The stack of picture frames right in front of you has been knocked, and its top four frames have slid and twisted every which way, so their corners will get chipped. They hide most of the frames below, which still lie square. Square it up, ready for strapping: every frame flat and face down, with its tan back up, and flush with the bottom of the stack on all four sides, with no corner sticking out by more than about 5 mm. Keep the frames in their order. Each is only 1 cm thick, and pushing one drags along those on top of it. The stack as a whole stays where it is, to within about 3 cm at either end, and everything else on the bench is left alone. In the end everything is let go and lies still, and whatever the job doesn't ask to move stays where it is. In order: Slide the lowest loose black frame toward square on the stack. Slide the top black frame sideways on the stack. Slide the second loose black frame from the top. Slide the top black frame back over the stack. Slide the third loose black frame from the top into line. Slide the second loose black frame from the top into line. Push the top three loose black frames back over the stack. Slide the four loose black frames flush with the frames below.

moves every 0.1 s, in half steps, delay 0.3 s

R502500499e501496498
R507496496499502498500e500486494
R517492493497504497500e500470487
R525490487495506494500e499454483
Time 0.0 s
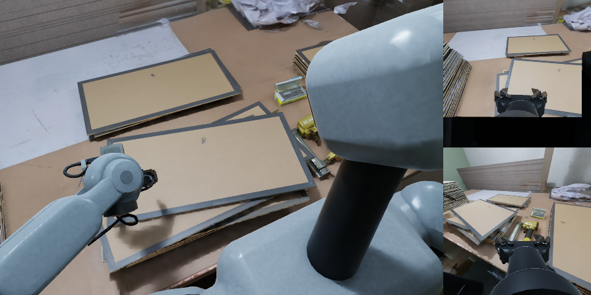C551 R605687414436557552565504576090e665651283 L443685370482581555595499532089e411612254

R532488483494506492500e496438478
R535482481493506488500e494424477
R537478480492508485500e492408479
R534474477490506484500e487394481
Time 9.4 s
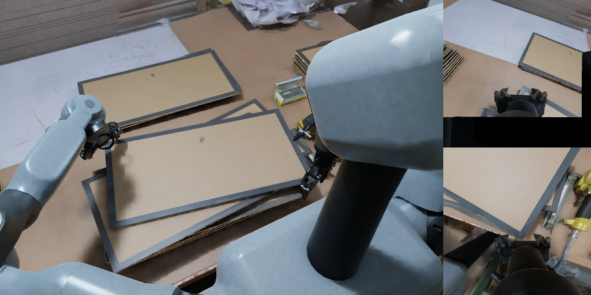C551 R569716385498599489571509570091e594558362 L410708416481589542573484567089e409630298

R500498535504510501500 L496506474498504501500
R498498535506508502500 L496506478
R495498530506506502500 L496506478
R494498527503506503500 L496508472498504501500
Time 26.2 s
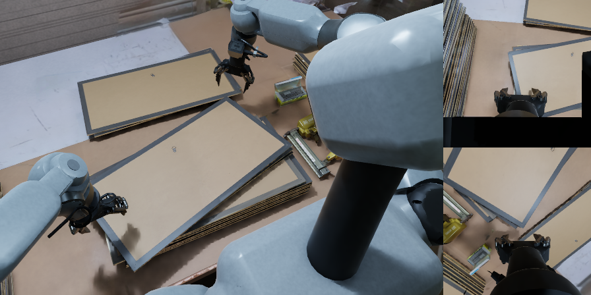C551 R507699477488599513404485525090e580606404 L430697344498598521588492547090e426584254

L540506443488522492500e565446541
L529504454489516495500e560452543
L526506456489514495500
L530508455489516495500
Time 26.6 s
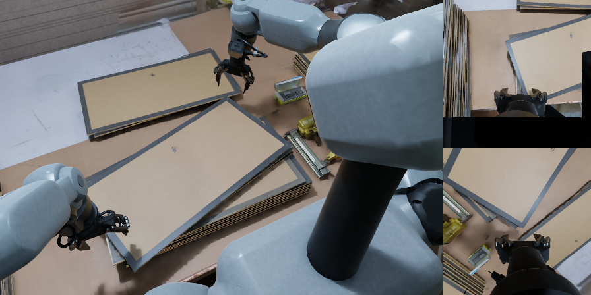C551 R507699477488599513404485525090e580606404 L436698332504599513594492534090e442565260

L534506458491516495500e532480518
L521504473495508496500e537476530
L516504476495506496500
L514504473492508498500
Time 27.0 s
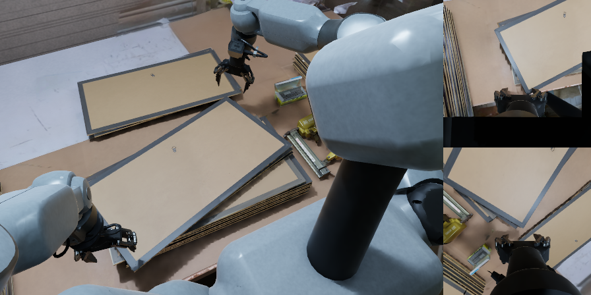C551 R507699477488599513404485525090e580606404 L440698326507599507596491525090e449560264

L518504476495508496500e531484530
L516502482497506497500e542478542
L511504478494504498500
L509504484494504498500
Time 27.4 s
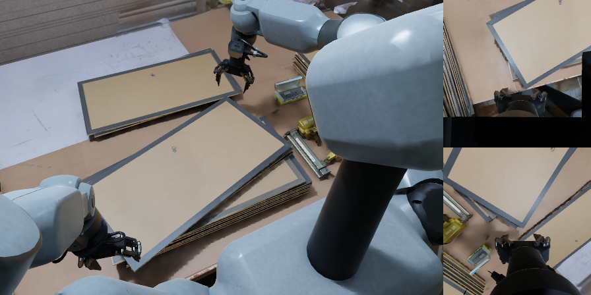C551 R507699477488599513404485525090e580606404 L444699321510599504598490519090e453557267

L508502486e534486540
L510502488497504497500e542484546
L507504483
L506502487496502499500
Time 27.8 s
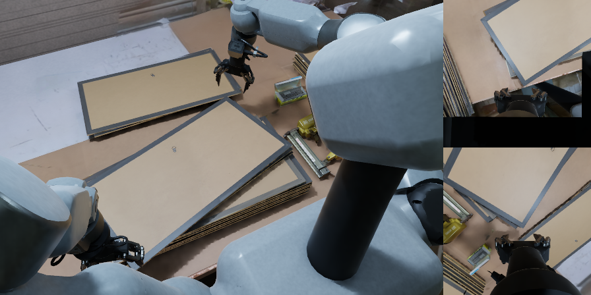C551 R507699477488599513404485525090e580606404 L446699319511599501598489515090e459554273

L505502491e518494516
L504500495e516496515
L502502492
L504502495
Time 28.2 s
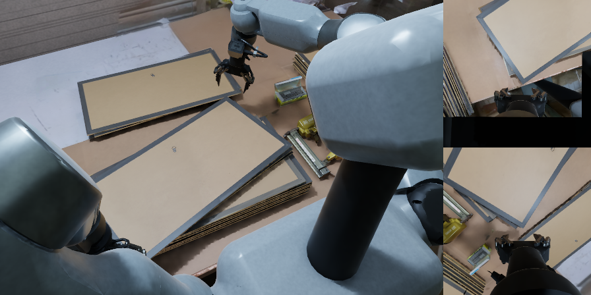C551 R507699477488599513404485525090e580606404 L447699317512599499598489513090e464552278

L503500497
hold
hold
R500510500501498498500 L499510496
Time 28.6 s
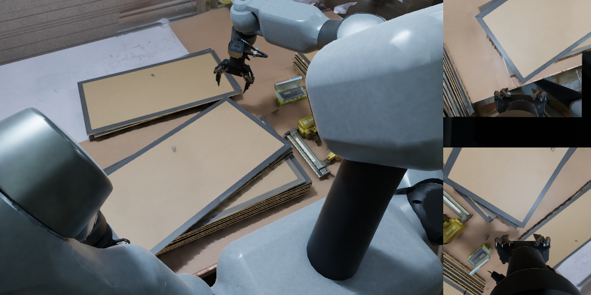C551 R507699477488599513404485525090e580606404 L447699317512599499598489513090e465552279

R498520499499496496500 L497520495502500501500
R497528495499494496500 L497524497
R497528491500494494500 L499524496
R499526489498492493500 L499522498499502502500
R498526487498492493500 L501522498e490506520
R499526489500492494500 L502522501499502502500
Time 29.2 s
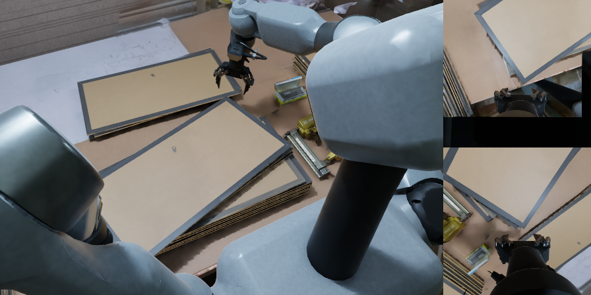C551 R508703477491599513403488523090e578608404 L446704316511599500599489513090e462553282

R500526487498492493500 L500520500
R499526483496492493500 L500518500501504502500
R499524483498492493500 L501518502
R500522481498490493500 L504516501
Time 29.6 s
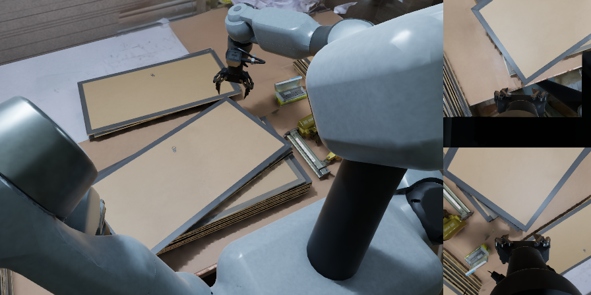C551 R508708475495599511402493517090e576609404 L446708316510600499599491512090e459555285

R500522479496488493500 L502516501499504502500
R502522480498490493500e499514504 L499516502
R504520480498490493500e505510504 L501514502499504502500e479510500
R505518476499490498500 L499512502501506502500e478510496
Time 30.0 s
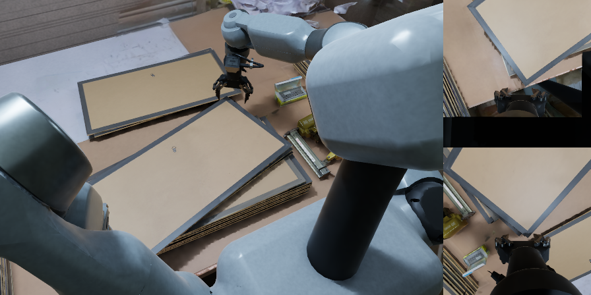C551 R509712472499600509401498510090e574611405 L446711316508600499599492510090e457556287

R510516480501490498500 L499512502501506502500
R515516477501490496500 L499510502501506502500
R517516478503488497500 L499510504501508502500
R520516475503488497500 L497508503501508502500
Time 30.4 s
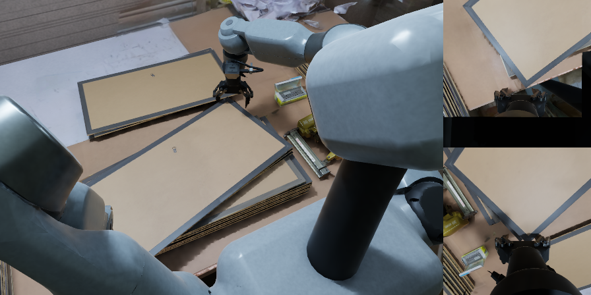C551 R509714469501600509400501504090e575611405 L445714316506600499600494508090e454557288

R523518472501488496500 L495508503501508502500
R523518472501488496500 L494508505501508502500
R523516473501488496500e533498502 L494508505499510502500e482510499
R525514472502486494500e531500501 L491508508500510500500e480510498
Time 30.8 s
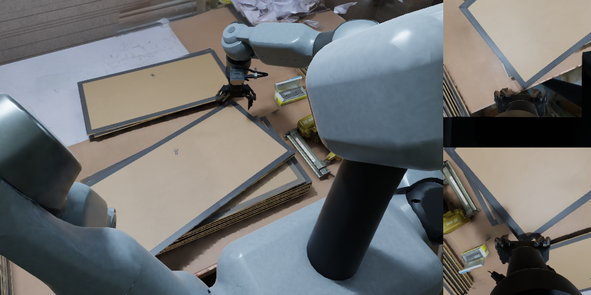C551 R512715467501599513400502497090e580609405 L445715316504600500600496503090e453558290

R525514472500486494500 L486508512502508501500
R525514472500488494500 L483508514502510501500
R524512476502488494500 L483506516502510501500
R525512480499490496500 L482506519502508501500
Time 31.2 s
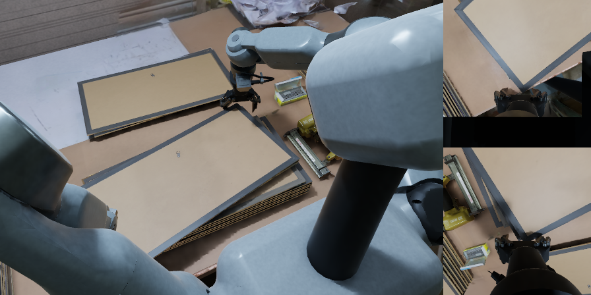C551 R516717464503599517401505487091e586607404 L443717317503600500600497496090e450560290

R523510486499492498500 L482504519499508502500
R523508494 L483504520499506502500
R521506498 L483502522500506500500
R518504501 L480500525498504499500
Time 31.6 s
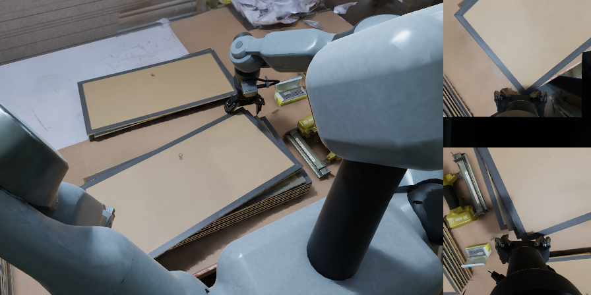C551 R520717461503598519402507481091e589606404 L439719320503600500599497489090e448562292

R516504503498502499500 L480500525
R516504503 L481500528498502499500
R516502503498504499500 L481500528
R515502505 L480500532500504500500
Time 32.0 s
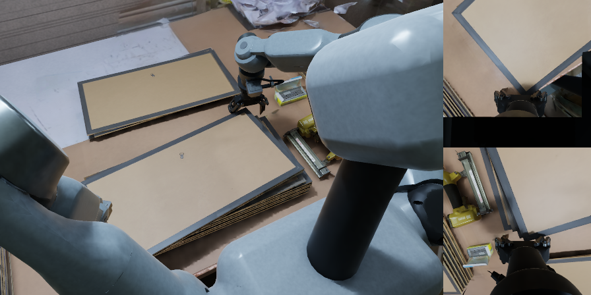C551 R523718462504598518402507480091e592606404 L437719322503600498599496487090e447563295

R515500507498504501500 L481500528498504501500
R515500505498506501500 L483502528498506499500e506508529
R516502501497508503500 L487502529500510500500
R514502490498510501500 L492500527506514502500
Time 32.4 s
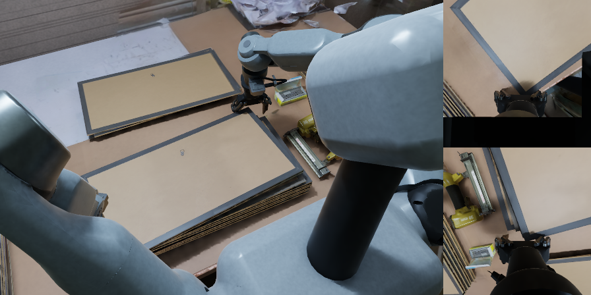C551 R526718463504598517402507482090e593606404 L433719326504600495599495486090e446565299

R514504481496510501500 L501500525510516501500
R512504474494508500500 L508500521509516499500
R511506472494508500500 L511498520509516499500
R511506470496508501500 L511498518509516499500
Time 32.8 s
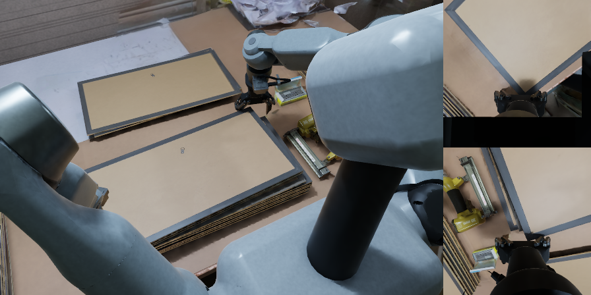C551 R528718463504599516401506488090e595606404 L432720330504600495597495478090e447566302

R510508467496508501500 L512498516509514499500e484502476
R508508475496504499500 L507500511506508500500e484502478
R507508477494506498500 L509500511506506500500
R508508475494508500500 L510498514506510500500
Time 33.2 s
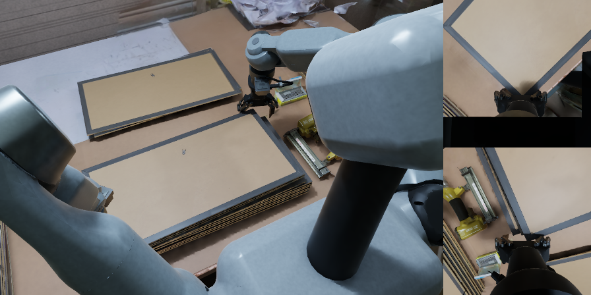C551 R531718459504599513400504496090e598605403 L434720333505600501594496466090e446566300

R508508475494508500500 L510498514504510499500
R504506478494512500500 L514500515
R501506482491514501500 L516500515502500501500
R501506484491514501500 L518500516
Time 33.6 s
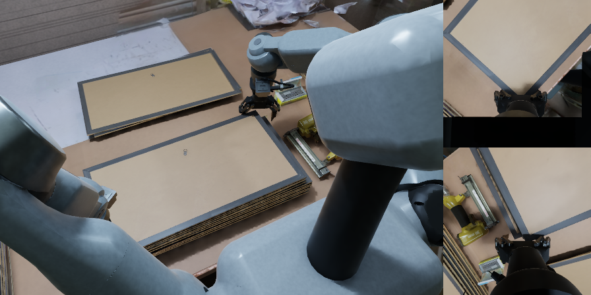C551 R532718456504599510400504502090e599605403 L435720334505600503592497461090e445566298

R500508487493514502500 L516500515
R499506489493512502500 L518500516502500499500
R501506490493512502500 L518500516502498501500e496504501
R500504492495512503500 L518498518500498500500e496504501
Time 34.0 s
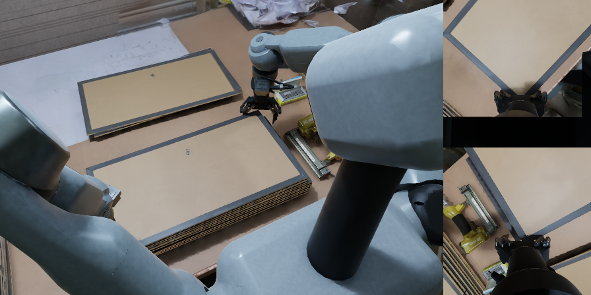C551 R533719454504600506401503512090e599605403 L436720335503600503592498462090e445566299

R499504491495512503500 L519498518
R499504491495514503500 L518500518502498499500
R498504493495510503500 L514500515
R500502494497508503500 L514500515
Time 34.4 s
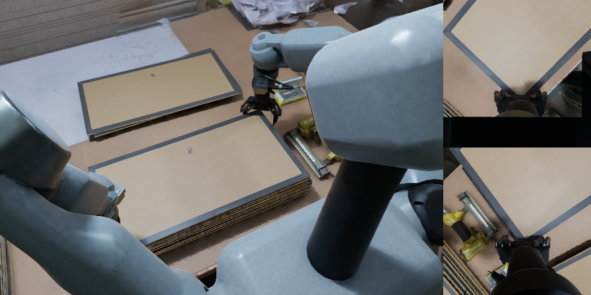C551 R533719454503600502402502519090e600606403 L438720336502600502593499464090e445566299

R500502494497510503500 L516500515
R500502492497512503500 L518500516503500497500
R499502491497512503500 L518498516
R499502489495512503500e501492498 L518498516
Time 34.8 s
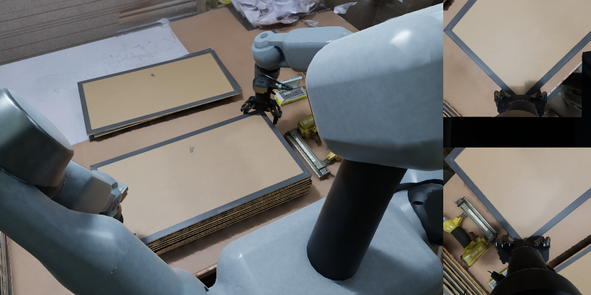C551 R533719453501600499404501528090e601607403 L439720337501600502594499465090e445566300

R499502489495510503500e497490497 L516500515502500499500
R498502493 L513500512
R497502495 L511500512
R495502494 L510498509
